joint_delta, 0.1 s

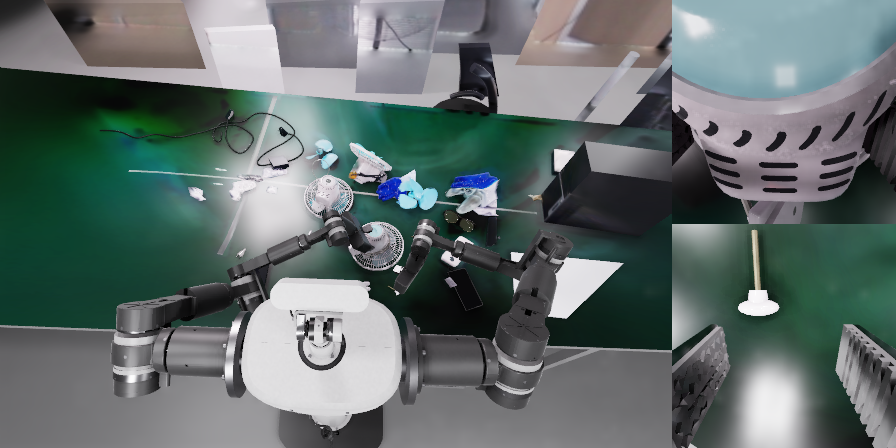R joints -35 57 15 -109 60 94 16, 354 -265 69, 0 1 -100, 82 -57 0, 51. L joints -120 -109 153 -77 -17 77 -4, 514 -120 107, 21 -45 -87, -91 -42 -1, 80. Camera -164 -32 1336, 52 2 -86, 4 -100 0

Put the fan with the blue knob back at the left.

R500500500500500500500501 L499498500507499496504500
